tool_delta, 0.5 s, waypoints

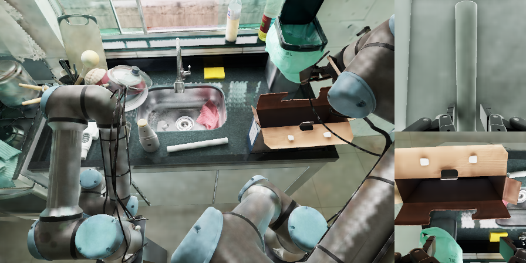R 342 498 480, -2 88 48, -100 -1 -3, 88. L -463 1121 342, -12 99 12, -98 -10 -14, 40. Camera 917, -2 85 53, 100 2 0

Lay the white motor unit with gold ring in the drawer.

L499504445500501503501
